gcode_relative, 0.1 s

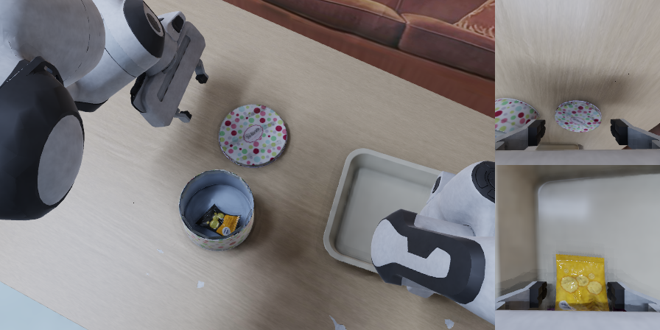R 522 -199 27, -3 2 -100, 100 7 -3, 71. L 587 293 95, 7 -51 -85, 99 14 0, 78. Camera 173 -25 873, 38 19 -90, 44 -90 0

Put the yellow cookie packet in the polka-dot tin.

T1 G91 G1 X0.1 Y0.0 Z-2.5 A-0.1 B-0.2 C0.1 S72.6
T2 G91 G1 X0.0 Y0.0 Z0.0 A0.0 B0.0 C0.0 S77.5
